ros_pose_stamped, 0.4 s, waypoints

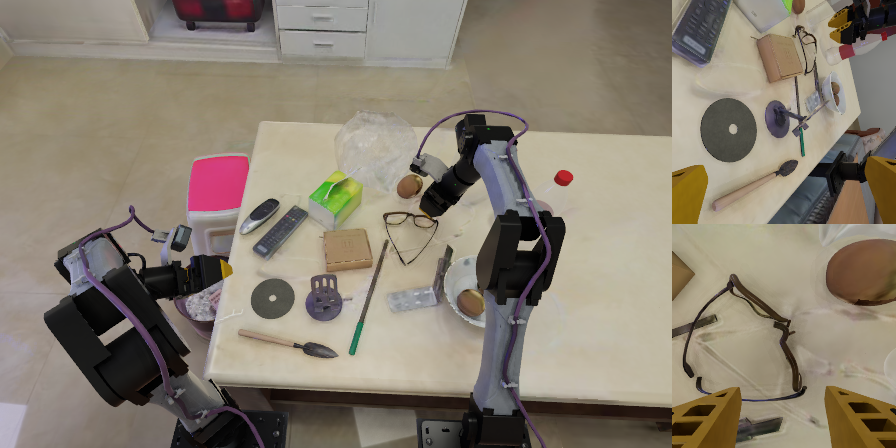R 490 -173 104, 14 31 -94, 82 -57 -7, 49. L 249 273 156, 42 -78 -45, -19 -57 80, 92. Camera -88 39 827, 57 1 -82, 4 -100 1
right_pose: {position: {x: 0.4902, y: -0.1731, z: 0.1040}, orientation: {x: -0.876, y: -0.450, z: -0.135, w: 0.110}}
right_gripper: {position: 0.0486}
left_pose: {position: {x: 0.2487, y: 0.2729, z: 0.1564}, orientation: {x: 0.853, y: 0.018, z: 0.239, w: 0.464}}
left_gripper: {position: 0.0920}

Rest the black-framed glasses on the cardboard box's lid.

right_pose: {position: {x: 0.5038, y: -0.1587, z: 0.0950}, orientation: {x: -0.831, y: -0.519, z: -0.164, w: 0.117}}
right_gripper: {position: 0.0477}
left_pose: {position: {x: 0.2492, y: 0.2730, z: 0.1563}, orientation: {x: 0.853, y: 0.016, z: 0.237, w: 0.466}}
left_gripper: {position: 0.0927}
